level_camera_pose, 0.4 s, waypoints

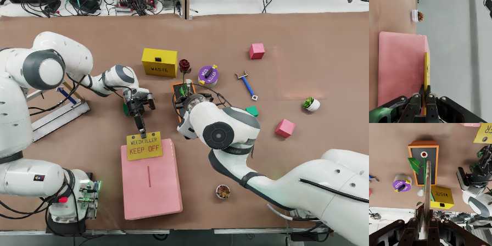R 13 734 374, -18 73 66, -97 -1 -25, 12. L -188 938 278, 31 1 -95, 0 -100 -1, 4. Camera 1045, 0 94 34, 100 0 0
R503683344482573566403499475012 L453735319531501405500400499004

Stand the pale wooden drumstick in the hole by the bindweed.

R505688346485571569403502478000 L453735319531501405500400499000
